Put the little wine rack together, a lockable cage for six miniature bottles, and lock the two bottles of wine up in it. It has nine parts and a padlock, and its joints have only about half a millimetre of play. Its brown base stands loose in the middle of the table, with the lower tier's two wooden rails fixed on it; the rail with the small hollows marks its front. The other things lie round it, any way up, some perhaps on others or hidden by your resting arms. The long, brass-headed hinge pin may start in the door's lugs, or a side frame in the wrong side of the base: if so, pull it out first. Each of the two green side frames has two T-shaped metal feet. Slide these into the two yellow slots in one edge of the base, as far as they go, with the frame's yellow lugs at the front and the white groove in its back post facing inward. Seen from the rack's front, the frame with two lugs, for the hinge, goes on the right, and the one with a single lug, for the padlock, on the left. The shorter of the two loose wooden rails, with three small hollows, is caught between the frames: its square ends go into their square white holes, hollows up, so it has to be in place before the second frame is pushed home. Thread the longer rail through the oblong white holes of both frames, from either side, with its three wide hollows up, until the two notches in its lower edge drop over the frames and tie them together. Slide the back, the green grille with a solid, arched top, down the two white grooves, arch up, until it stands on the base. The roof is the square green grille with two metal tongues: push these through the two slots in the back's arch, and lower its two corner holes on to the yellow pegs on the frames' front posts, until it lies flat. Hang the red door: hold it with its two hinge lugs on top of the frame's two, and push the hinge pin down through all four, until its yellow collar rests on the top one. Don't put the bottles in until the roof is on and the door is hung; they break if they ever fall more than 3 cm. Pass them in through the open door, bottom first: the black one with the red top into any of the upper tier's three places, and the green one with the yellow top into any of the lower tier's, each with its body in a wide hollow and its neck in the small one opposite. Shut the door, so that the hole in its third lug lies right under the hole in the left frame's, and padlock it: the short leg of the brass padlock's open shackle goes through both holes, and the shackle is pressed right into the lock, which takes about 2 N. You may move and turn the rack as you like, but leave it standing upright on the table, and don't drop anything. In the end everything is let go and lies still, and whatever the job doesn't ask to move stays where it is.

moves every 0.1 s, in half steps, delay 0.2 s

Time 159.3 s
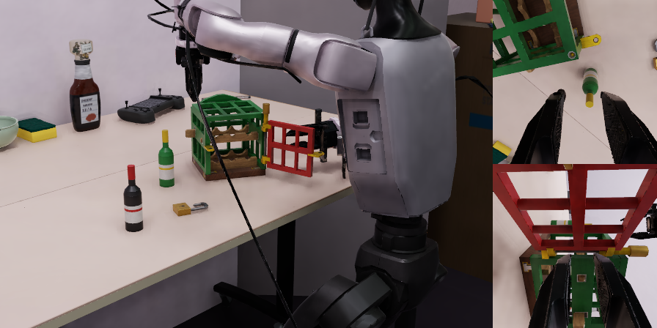C519 R520596570410500456501400497019e595564593 L473574560497599510497510401029e490533512

L463528488491516522500
L469524491493512518500
L475520491493510515500e504492504
L479518493494508511500e504490504
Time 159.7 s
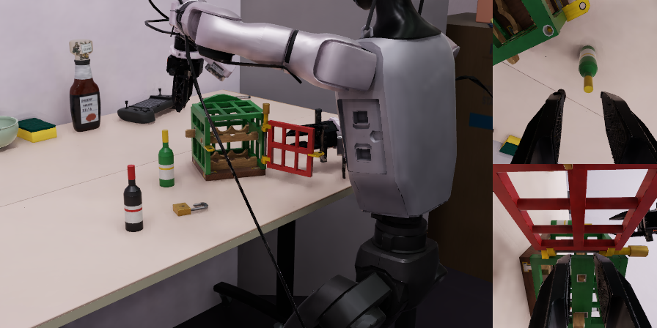C519 R520596570410500456501400497019e595564593 L467578559484598508483505402029e490533513

L480518491494506511500
L483518491494506508500
L480514491496506510500
L483512491496504510500
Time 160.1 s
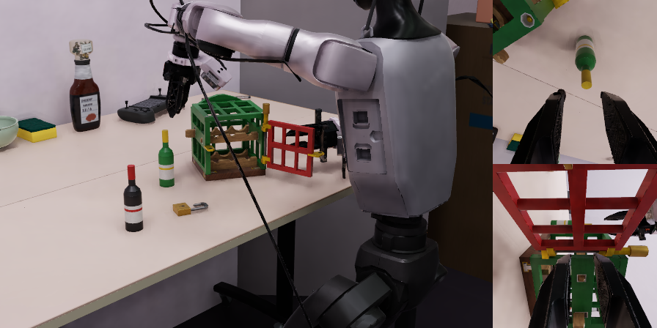C519 R520596570410500456501400497019e595564593 L465581558478597507477502403029e491532513

L487510493497500506500
L490508493
L493506493
L493504493
